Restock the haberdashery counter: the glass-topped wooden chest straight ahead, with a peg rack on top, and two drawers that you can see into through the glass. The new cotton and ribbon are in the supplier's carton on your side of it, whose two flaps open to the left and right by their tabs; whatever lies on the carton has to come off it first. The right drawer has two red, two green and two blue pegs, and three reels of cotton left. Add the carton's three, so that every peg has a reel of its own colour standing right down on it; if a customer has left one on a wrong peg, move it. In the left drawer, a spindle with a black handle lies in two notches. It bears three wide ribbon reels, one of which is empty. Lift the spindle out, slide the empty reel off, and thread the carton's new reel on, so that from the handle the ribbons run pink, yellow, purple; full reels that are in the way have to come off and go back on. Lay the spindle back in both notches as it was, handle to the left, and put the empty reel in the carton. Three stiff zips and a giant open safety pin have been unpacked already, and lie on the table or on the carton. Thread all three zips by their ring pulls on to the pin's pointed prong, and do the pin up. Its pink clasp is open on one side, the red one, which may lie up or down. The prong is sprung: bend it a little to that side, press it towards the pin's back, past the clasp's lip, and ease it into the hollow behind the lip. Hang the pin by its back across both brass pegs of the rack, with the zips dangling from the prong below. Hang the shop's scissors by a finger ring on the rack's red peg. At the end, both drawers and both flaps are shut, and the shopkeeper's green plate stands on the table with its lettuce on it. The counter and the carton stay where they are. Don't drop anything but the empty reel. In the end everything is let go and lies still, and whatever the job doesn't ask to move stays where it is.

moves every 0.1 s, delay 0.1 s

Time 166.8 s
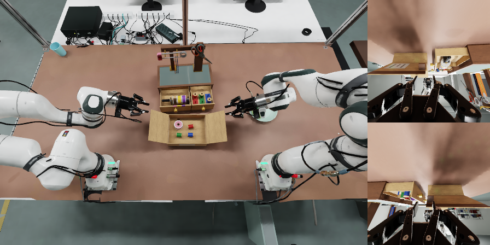C568 R559726360417556500500501400046e625593291 L438720359587550502499498600046e301634300

R475471477499498489500 L488508490499513514493
R463479476499497485500 L500511496500515515500
R460485478499497484500 L504509502501517514500
R458486483499498484500 L503508507501518514500
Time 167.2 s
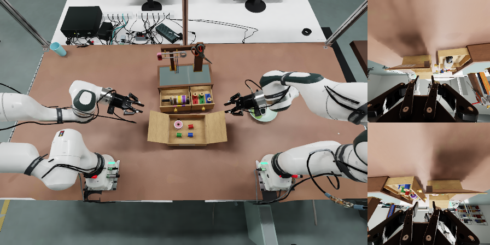C568 R552717356424565500500500400046e626592276 L433717356582557491513497599038e304625291

R470489489500498488500 L501508508501513512500e534471523
R469489492500499488500 L501507509502513512500e535471522
R469490493500499487500 L501507508502514512500
R464489493499499486500 L501506508502516512500
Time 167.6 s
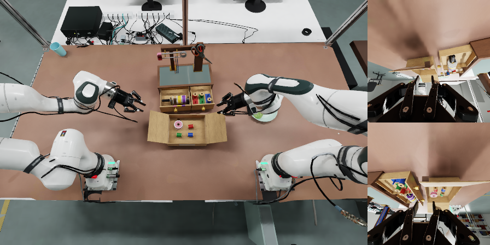C568 R542715355432573500500500400046e625593272 L434717357576562482525497597038e309620295

R457488492499499485500 L502505511504519513500
R454489492499499485500 L503505514506521514500
R462494494499499488500 L502506514505518512500
R462496496499499488500 L503507516506520513500
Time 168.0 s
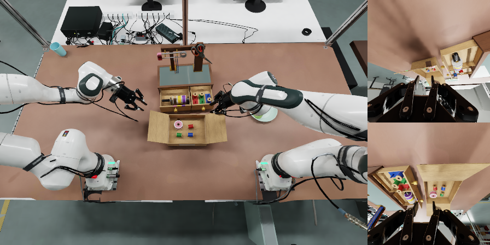C568 R529709353445583500501501400046e623593272 L436715358566569471543498590038e317615302

R463498498499499487500 L502507516507522513500
R459496499499500485500 L503506518509525513500
R455495499498500485500 L504505520510526513500
R458495500498500487500 L505505521511527512500
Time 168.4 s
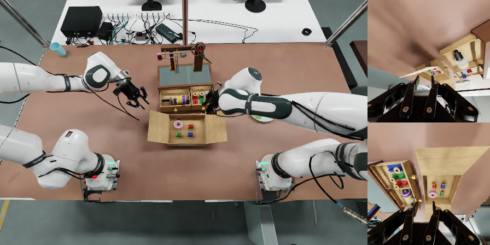C568 R519707351455590501501501400046e620593275 L438715359554576463558498581038e325613308

R463496500497500489500 L504505522511527512500
R475499501497499492500 L504504522512527511500
R484501501497499493500 L504503522512527510500
R493504501498499495500 L504503522512527509500
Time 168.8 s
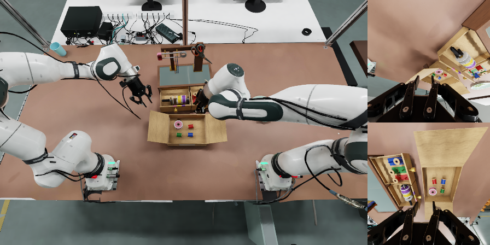C568 R508704351464593501500501400046e616594282 L441716363537584459577497564038e335611316

R499505499498500496500 L503503521513527509500
R502505498498500496500 L503503521513527508500e543491509
R504504498499499496500 L504502521513527507500
R504504498499499496500 L503502521514527507500
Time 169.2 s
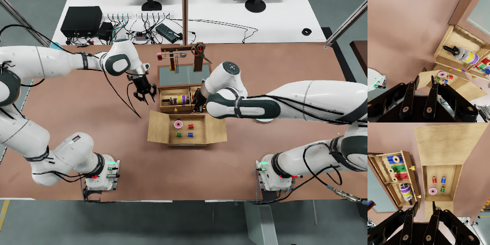C568 R506704352465594500500500400046e615594285 L444717367520590462592496540038e344610322

R503504497499499497500 L503502522514527506500
R502503498 L503501521514527505500
R501502499 L503502520514528504500
L503502520513528504500
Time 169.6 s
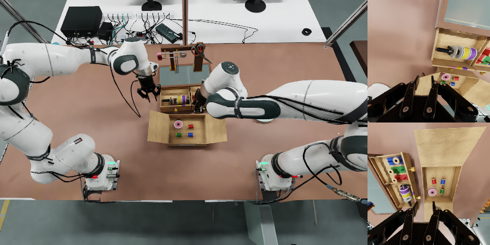C568 R507705351467594500501500400046e615594285 L446718370510595470598496518038e350610324

L503503520513527503500
L504504520513527502500
L504504520514527502500e520491493
L506505520514527500500e518491492
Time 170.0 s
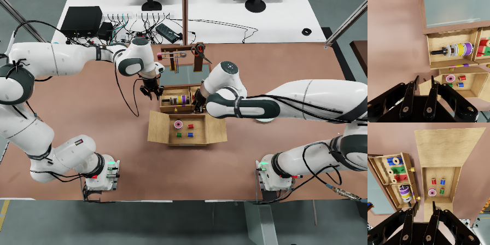C568 R507705351467595499501499400046e614594285 L448719374503598480600496493038e354610325

L506506519514527499500
L505508518514527499500
L504510516514527498500
L503511514514527498500
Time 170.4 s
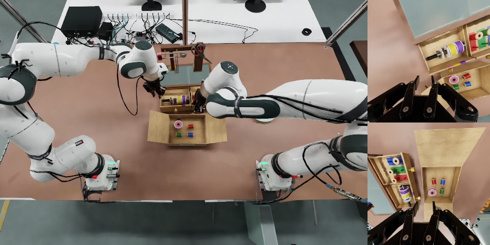C568 R507705351467595499501499400046e614594285 L452720379502600492594495468038e355610325

L504512512513527497500
L502512511512527496500
L501512511512527495500
L500513511511527494500
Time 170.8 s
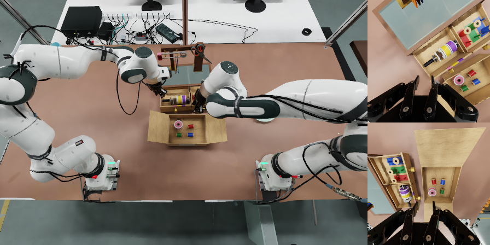C568 R507705351467595499501499400046e614594285 L455723382506600503583496444038e355610325

L501514509510527493500
L502515507508527492500
L504516506507527491500
L506517505506527490500e480515513
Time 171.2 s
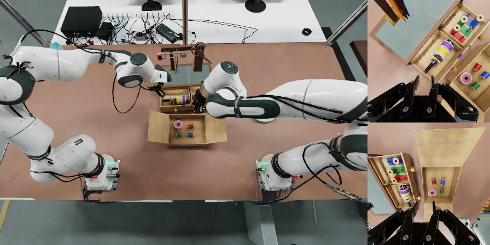C568 R507705351467595499501499400046e614594285 L456725385514598512566500425038e352611325

L507519504505527489500e478520516
L506520502504527488500
L506519501503527488500
L504515499501520491500
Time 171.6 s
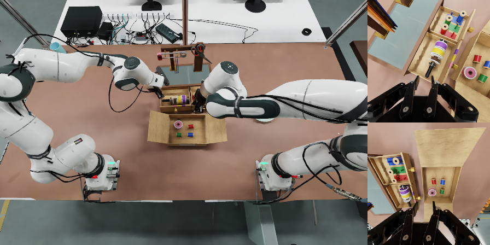C568 R507705351467595499501499400046e614594285 L457730387528595513542500409038e346615328

L505514499501518491500
L505513499501517491500
L505513499502518491500
L504514499502519491500
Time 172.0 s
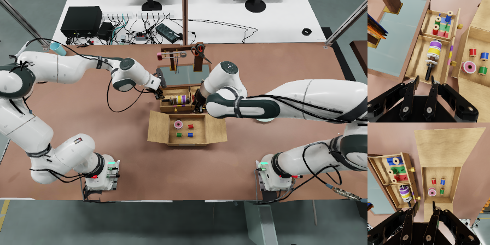C568 R507705351467595499501499400046e614594285 L458732388536593510527499404038e340622332

L504514499501519491500
L504513499501515492500
L504511499500512493500
L504508500500508495500
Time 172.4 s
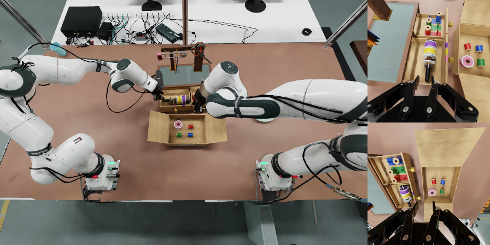C568 R507705351467595499501499400046e614594285 L458735387543590505514499401038e335627335

L503505501501505497500
L502504502501503498500
L502504503501503499500
L501504503
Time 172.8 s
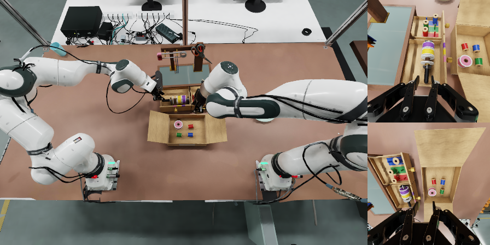C568 R507705351467595499501499400046e614594285 L459735387545589503511498401038e333631336

L501504503
L501504502
L502503501
L503502500
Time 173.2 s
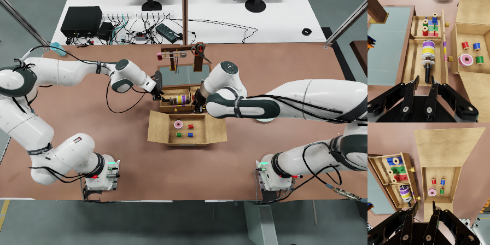C568 R507705351467595499501499400046e614594285 L458736388546589503509499400038e333631336

L503501499
L502500500
hold
hold
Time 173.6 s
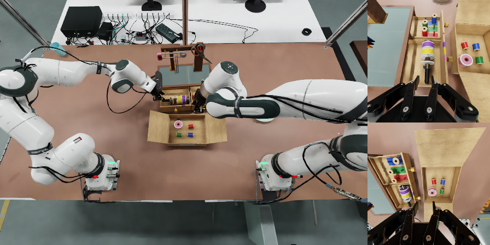C568 R507705351467595499501499400046e614594285 L459736387547588503508499400038e332632337

hold
hold
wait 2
R499503497500492500494
R498506495500484500494
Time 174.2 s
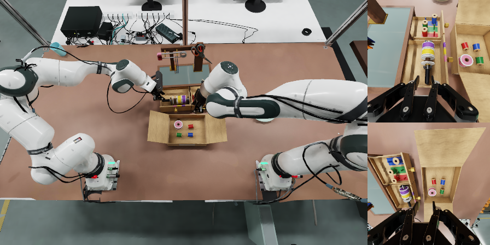C568 R507705351467595499502500400046e614594285 L459736388546588503508499400038e333633337

R497508493499477500494
R496511492498474501500
R493512492497473502500
R491513493496473502500
